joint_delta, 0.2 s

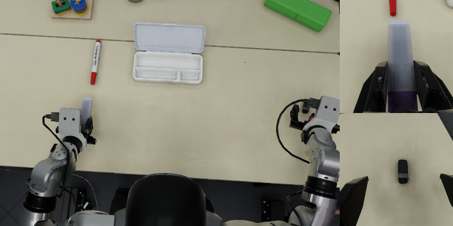R joints -17 -58 -11 10 62 54 -7, 331 -358 62, 74 -16 -66, -21 -98 -1, 81. L joints 5 49 20 -35 -73 61 22, 262 241 54, 76 -2 -65, 0 -100 2, 27. Camera 66 -3 933, 25 2 -97, 8 -100 0

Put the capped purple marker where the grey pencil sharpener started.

R500500500500500500500501 L539522551545539471432473
